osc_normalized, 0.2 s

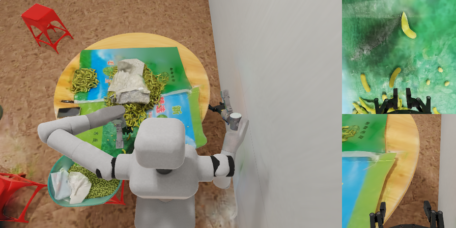R 460 -332 127, 77 20 -61, 25 -97 0, 70. L 301 260 38, -2 1 -100, -7 100 1, 15. Camera -159 -13 1212, 45 -2 -89, -1 -100 2

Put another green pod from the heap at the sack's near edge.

[0.000, 0.000, 0.000, 0.000, 0.000, 0.000, -1.00, 0.074, -0.029, 0.008, -0.004, -0.021, -0.004, 0.57]
